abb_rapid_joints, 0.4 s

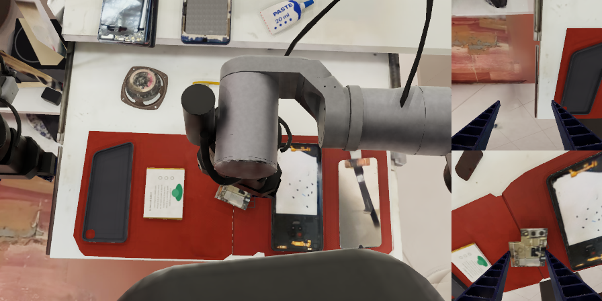R joints -72 -36 69 -103 -72 86 20, 296 -43 42, 0 0 -100, -49 -87 0, 53. L joints -68 77 -71 -106 86 74 50, 339 282 77, 0 0 -100, -14 -99 0, 78. Camera 140 -8 833, 26 -3 -96, -11 -99 0
T_ROB_R: MoveAbsJ [-71.8,-36.5,68.9,-103.2,-71.6,85.8,20.0], vmax, fine, tool0;
T_ROB_R: g_MoveTo 53.0;
T_ROB_L: MoveAbsJ [-67.8,77.1,-70.8,-106.3,86.4,74.2,50.1], vmax, fine, tool0;
T_ROB_L: g_MoveTo 78.1;

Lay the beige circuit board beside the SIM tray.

T_ROB_R: MoveAbsJ [-74.5,-28.5,72.9,-96.2,-71.0,84.5,4.9], vmax, fine, tool0;
T_ROB_R: g_MoveTo 40.0;
T_ROB_L: g_MoveTo 78.8;
